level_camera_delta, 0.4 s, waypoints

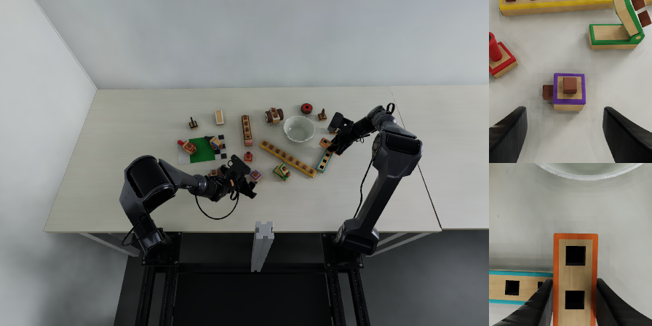R 352 887 568, -40 91 10, 49 12 87, 31. L 8 880 419, 50 72 49, 70 0 -71, 62. Camera 934, 0 88 48, 100 0 0

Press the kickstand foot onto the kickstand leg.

R505506500500500500469 L500500500500500500501
